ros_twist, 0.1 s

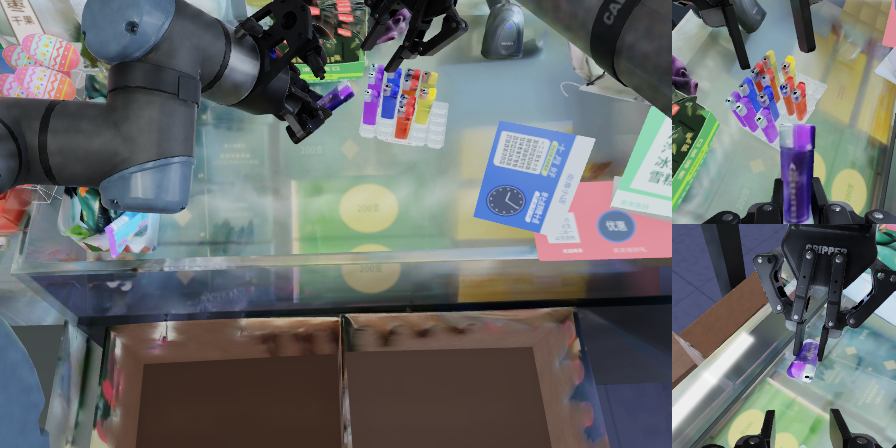R 597 -91 200, -32 51 -80, 78 62 8, 40. L 555 -10 150, 32 -52 -79, -92 -37 -13, 21. Camera 75 -6 751, 46 -3 -89, -4 -100 1

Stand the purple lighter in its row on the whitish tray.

right_twist: {linear: {x: 0.000, y: 0.000, z: 0.000}, angular: {x: 0.05, y: 0.06, z: -0.04}}
right_gripper: {position: 0.040}
left_twist: {linear: {x: 0.005, y: -0.007, z: 0.001}, angular: {x: -0.08, y: 0.01, z: 0.05}}
left_gripper: {position: 0.000}
